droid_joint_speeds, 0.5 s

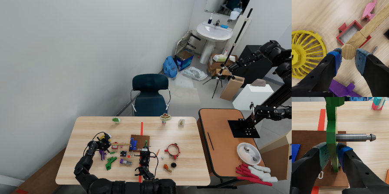R joints 2 1 -39 64 23 -38 20, 343 -59 99, 96 -8 -25, -8 -100 2, 8. L joints -44 -47 59 47 -41 -43 19, 374 244 88, 39 -39 -84, -73 -69 -2, 18. Camera -68 -62 1273, 62 0 -78, -1 -100 -1

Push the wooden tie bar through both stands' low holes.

[0.00, 0.00, 0.00, 0.00, 0.00, 0.00, 0.00, 1.00, -0.06, 0.13, 0.15, -0.13, -0.11, 0.07, 0.03, 1.00]
